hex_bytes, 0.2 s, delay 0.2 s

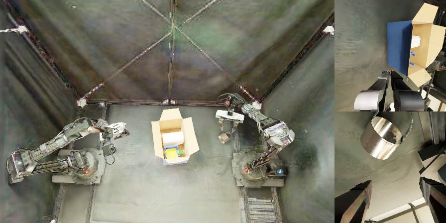R 368 1121 435, 3 86 -51, 91 -24 -35, 48. L -185 967 349, 56 82 9, 81 -57 11, 0. Camera 1239, 1 90 44, 100 -1 0

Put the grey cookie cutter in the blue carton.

86282784F80679D99C163800800800800800800FFF
